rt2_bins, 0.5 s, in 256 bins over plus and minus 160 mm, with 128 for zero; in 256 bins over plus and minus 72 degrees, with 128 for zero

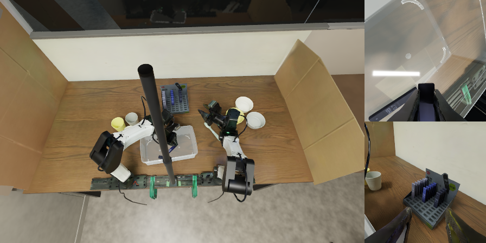R 334 -168 234, 70 71 -10, 72 -69 11, 39. L 188 -12 96, -16 -47 -87, -42 -76 49, 18. Camera -166 -43 1007, 48 -2 -88, -4 -100 0

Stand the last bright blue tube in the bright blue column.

0 106 157 125 125 126 139 148 143 143 142 138 159 198 219
